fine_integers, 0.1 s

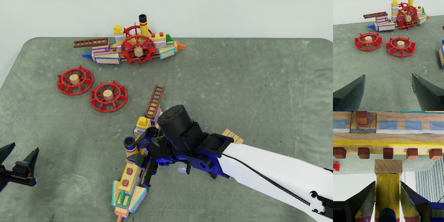R 259 80 148, 18 77 -61, -97 23 1, 28. L 246 331 188, 91 -20 -36, -21 -98 1, 59. Camera -7 -8 715, 57 0 -82, 1 -100 0
25901,7979,14810,-14437,18327,7164,2773,24625,33059,18797,24717,-2581,17009,5923

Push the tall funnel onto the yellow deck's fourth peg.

25705,8157,14471,-14500,18217,7336,0,24623,33061,18793,24723,-2579,16994,6022
